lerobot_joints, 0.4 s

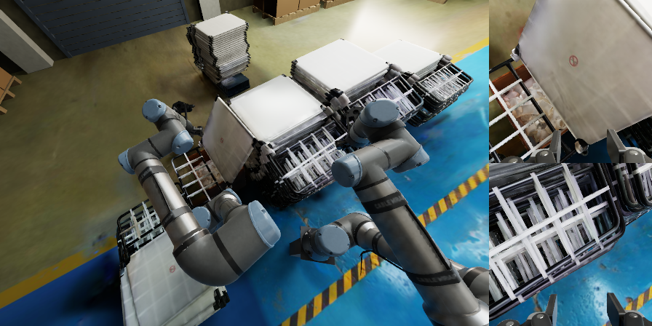R joints -59 -55 -113 -92 69 17, 364 -343 981, 34 -22 -91, 15 -95 29, 50. L joints -43 -57 -117 -80 70 38, 385 373 959, 43 -4 -90, 8 -99 9, 46. Camera -116 -2 1587, 49 14 -86, 15 -99 -8
{"right_j1.pos": -59.0, "right_j2.pos": -55.2, "right_j3.pos": -112.6, "right_j4.pos": -91.6, "right_j5.pos": 68.5, "right_j6.pos": 17.1, "right_grip.pos": 58, "left_j1.pos": -43.3, "left_j2.pos": -56.7, "left_j3.pos": -117.1, "left_j4.pos": -79.9, "left_j5.pos": 70.2, "left_j6.pos": 37.8, "left_grip.pos": 53}

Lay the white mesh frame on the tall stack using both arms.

{"right_j1.pos": -39.1, "right_j2.pos": -60.2, "right_j3.pos": -115.4, "right_j4.pos": -114.6, "right_j5.pos": 45.8, "right_j6.pos": 20.2, "right_grip.pos": 57, "left_j1.pos": -40.3, "left_j2.pos": -67.9, "left_j3.pos": -127.3, "left_j4.pos": -64.6, "left_j5.pos": 71.0, "left_j6.pos": 31.3, "left_grip.pos": 52}
